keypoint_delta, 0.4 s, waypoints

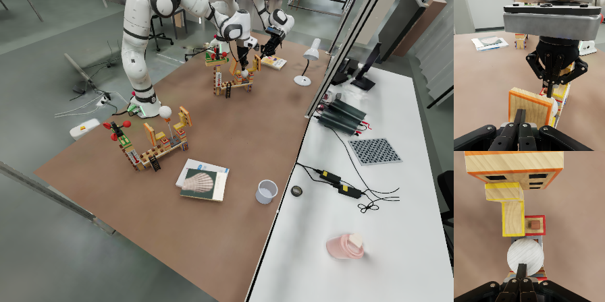R 158 679 1247, 16 99 6, 38 0 -93, 0. L 282 615 1299, -60 45 -66, -73 1 68, 0. Camera 860, 5 80 60, 100 -6 0

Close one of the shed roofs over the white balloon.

R499503498502500496498499504 L500502501503503501496503507
